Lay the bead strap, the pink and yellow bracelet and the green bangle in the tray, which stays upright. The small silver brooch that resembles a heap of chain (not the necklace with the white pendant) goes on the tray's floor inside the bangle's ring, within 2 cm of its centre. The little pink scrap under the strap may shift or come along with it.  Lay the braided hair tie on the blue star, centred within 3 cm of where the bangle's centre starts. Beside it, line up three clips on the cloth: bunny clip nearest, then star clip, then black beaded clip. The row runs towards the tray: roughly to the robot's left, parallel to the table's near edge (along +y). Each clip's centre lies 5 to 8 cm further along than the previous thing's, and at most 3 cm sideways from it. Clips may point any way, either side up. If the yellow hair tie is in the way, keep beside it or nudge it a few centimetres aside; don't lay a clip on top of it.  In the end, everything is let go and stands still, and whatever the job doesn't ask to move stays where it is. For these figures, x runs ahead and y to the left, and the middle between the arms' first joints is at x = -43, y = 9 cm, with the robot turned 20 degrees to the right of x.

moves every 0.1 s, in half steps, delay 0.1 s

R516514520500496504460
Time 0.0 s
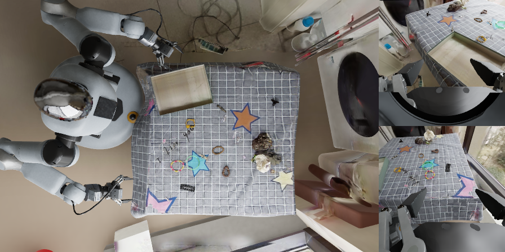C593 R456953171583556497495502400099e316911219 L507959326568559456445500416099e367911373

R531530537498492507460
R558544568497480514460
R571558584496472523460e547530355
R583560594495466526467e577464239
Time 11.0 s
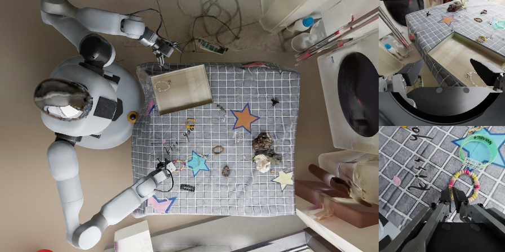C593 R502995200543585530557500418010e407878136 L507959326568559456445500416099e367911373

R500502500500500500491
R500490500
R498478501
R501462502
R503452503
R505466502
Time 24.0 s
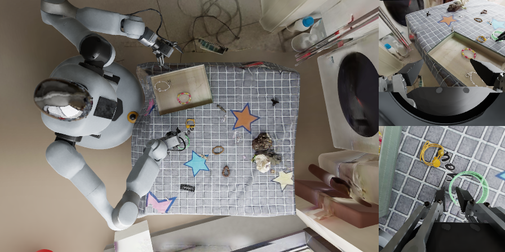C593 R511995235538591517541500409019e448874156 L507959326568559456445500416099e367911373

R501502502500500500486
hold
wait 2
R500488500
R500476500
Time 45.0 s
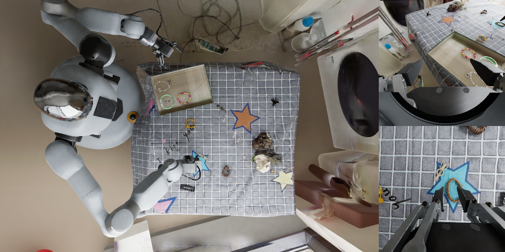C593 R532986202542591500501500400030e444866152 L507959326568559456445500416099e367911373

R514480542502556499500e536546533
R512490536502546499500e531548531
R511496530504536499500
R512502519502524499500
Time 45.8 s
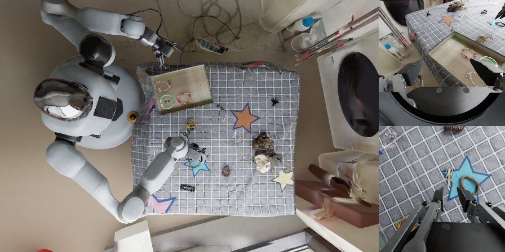C593 R535984210538591481456500410030e455876162 L507959326568559456445500416099e367911373

hold
hold
R509518496
R519538493
R518544491
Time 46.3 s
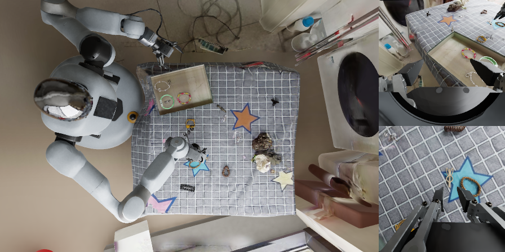C593 R536986210539590482456501410030e455877163 L507959326568559456445500416099e367911373

R513540489
R510528492
R506522493
R506514498e496518501
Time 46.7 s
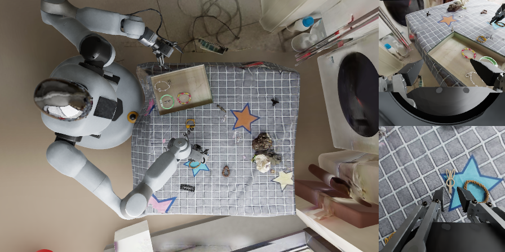C593 R539993209538590481455500411030e456881165 L507959326568559456445500416099e367911373

R503512497e496516501
R502506499501500502471
R504500499500500500471
R503500501502500499482
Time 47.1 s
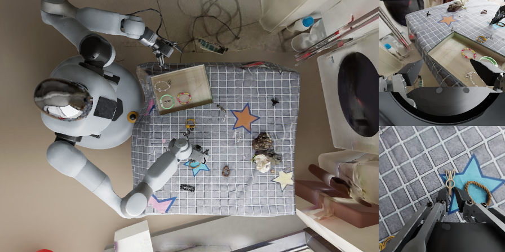C593 R540995208538591481456500410016e456883165 L507959326568559456445500416099e367911373

R501500504502500499487
R501498502500500500487
R500498500500500500487
R500486500
R501476502
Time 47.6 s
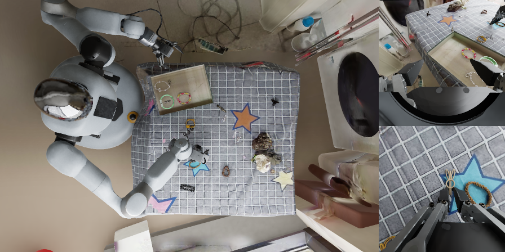C593 R540995208538591481456500410014e456883165 L507959326568559456445500416099e367911373

R503462501
R501456502
R501470504
R501488504
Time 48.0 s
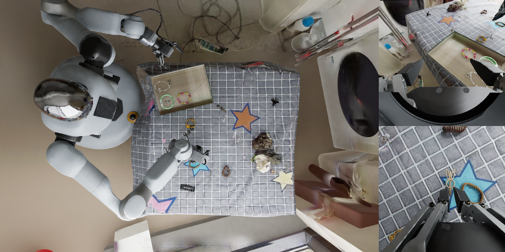C593 R540988208538591481455500411014e455880163 L507959326568559456445500416099e367911373

hold
hold
R489492504500488500490
R479484506500476500490
R469490508500462500490
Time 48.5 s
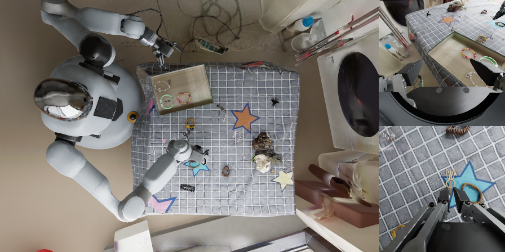C593 R539987208539591484461500408014e454878162 L507959326568559456445500416099e367911373

R464498512500452500490
R461512509501456502490
R467520508501462502490e468504472
R474528506499472503490e476516483
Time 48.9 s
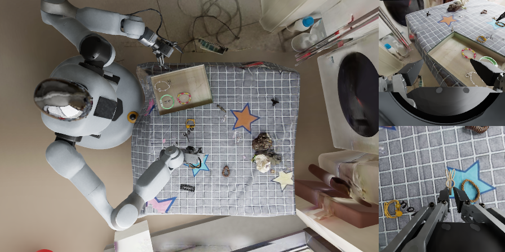C593 R533987210543590497492500400014e448874155 L507959326568559456445500416099e367911373

R479532506501484502490
R489526504500492500490
R490526497
R496518500
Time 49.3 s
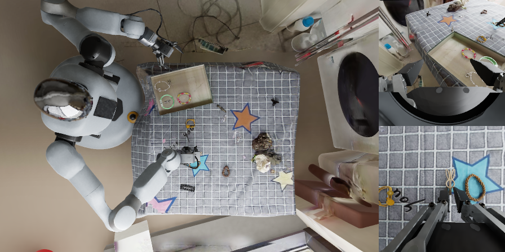C593 R530992211542591501503500400014e445877153 L507959326568559456445500416099e367911373

R499514503
R501508502502500499514
R500504500500500500513
R499502498500500500510
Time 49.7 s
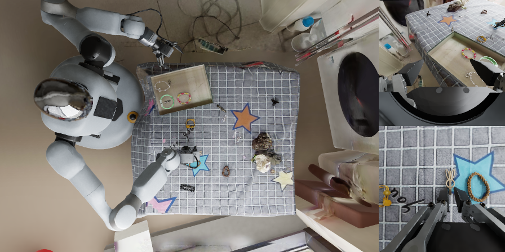C593 R529994212542591502503500400019e445878154 L507959326568559456445500416099e367911373

hold
hold
hold
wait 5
R496482489 L518510485501500502460
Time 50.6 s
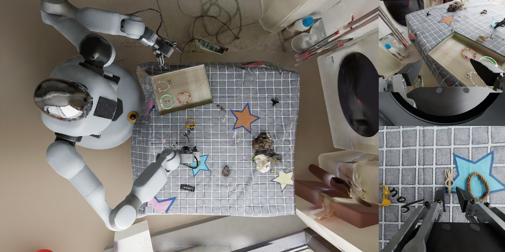C593 R529994211542591502503500400025e444877153 L507959326568559456445500416099e368912373

R493462475 L535520467504500505460
R485454444500506500521 L561530442506502510460
R475456419500510500521 L578534425508502514460e688512621
R468466399500514500514 L592534415510502515469e770438668
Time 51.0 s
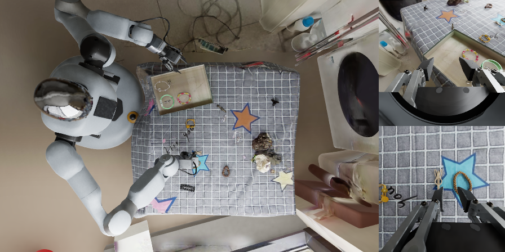C593 R527988202542591500500500400037e438874148 L516963318565564458446499416051e385919380

R465474393500516500500e414492454 L590552416519502523482e817416629
R465484391500516500500e414500460 L599554417523502526494e816442548
R469488396502516499500 L604548426524502523500e781454484
R475496419502510499500 L614546422522500524500e761452442
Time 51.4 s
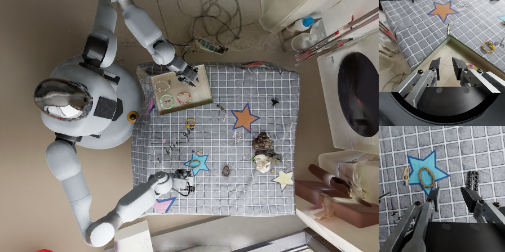C593 R520984179542591495488500401045e422871140 L532971299554575461445497417027e437910398

R482498436500508500500 L627546419525500525500e759438411
R486504458 L644548417526500524500e761410382
R493504471 L657546412530500523500e752396352
R497502486 L653536430528498517500e710396355
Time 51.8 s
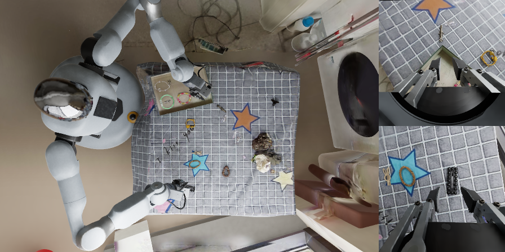C593 R516984168542591494483501401045e414870137 L544979282541584465443493418027e471905387

R498500494 L647520452527496509500e661404367
L616504483517494500500e592432411
L563504497507496497500
Re507488502 L519510504
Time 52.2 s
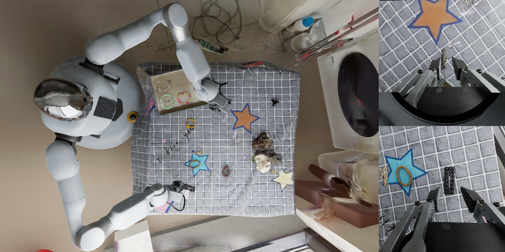C593 R516984166541591493483501401045e414870137 L565983272535590475444499417027e498892366

Re507488502 L505502496
hold
R501500504
R502500506
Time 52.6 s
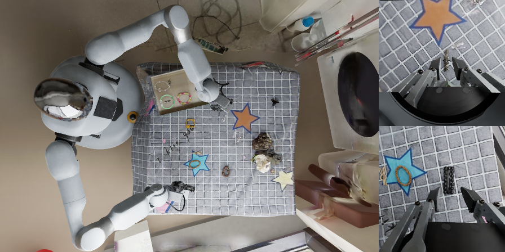C593 R516984166541591493483500401045e414869137 L566984272535590476444500417027e499892365

R501500504
hold
hold
L506520493500504500500
L512540487500510500500
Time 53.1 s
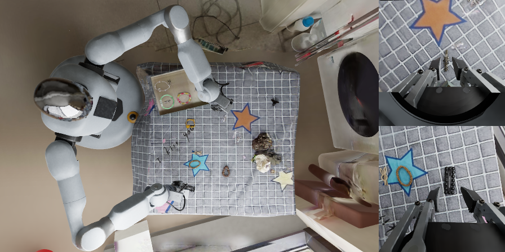C593 R516984166541591493483501401045e415869137 L567985271536590476443500418027e499892364

L512546491501506502500
L512542498e518486474
L512530498e519474478
L511518502
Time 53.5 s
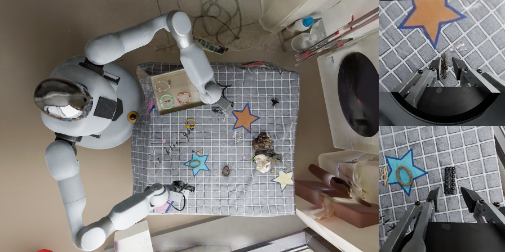C593 R516984166541591493483501401045e415869137 L569994268534591475440500420027e501892359

L511512500
L505510496
L502508499500500500473e509480490
L498506501500500500473e508478493
